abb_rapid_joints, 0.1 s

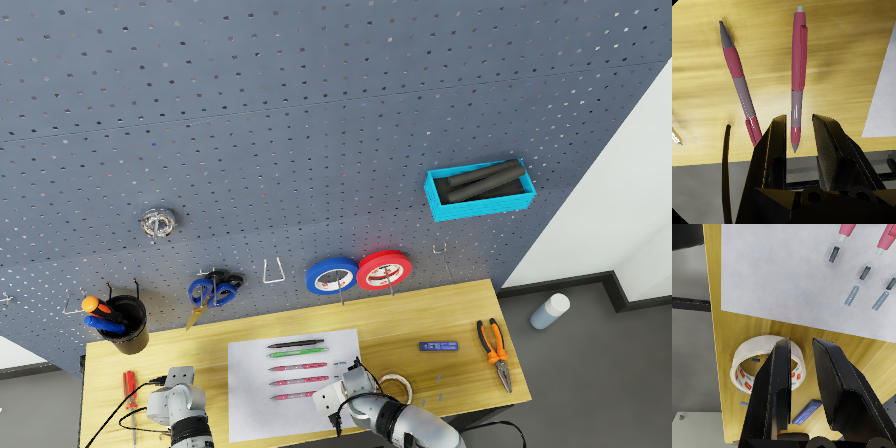R joints -56 -28 73 16 -26 39 58, 274 -105 51, 13 -9 -99, 94 33 9, 16. L joints -41 14 23 37 64 73 -64, 236 248 40, -1 -1 -100, 3 -100 1, 19. Camera 73 -33 1132, 49 -3 -87, -5 -100 1
T_ROB_R: MoveAbsJ [-56.2,-28.1,72.6,15.9,-26.5,39.4,57.8], vmax, fine, tool0;
T_ROB_R: g_MoveTo 15.6;
T_ROB_L: MoveAbsJ [-40.9,13.8,23.4,36.7,64.2,73.2,-64.3], vmax, fine, tool0;
T_ROB_L: g_MoveTo 19.3;

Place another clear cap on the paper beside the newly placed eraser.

T_ROB_R: MoveAbsJ [-55.4,-38.8,74.3,12.2,-26.3,22.6,55.7], vmax, fine, tool0;
T_ROB_R: g_MoveTo 16.8;
T_ROB_L: g_MoveTo 19.5;
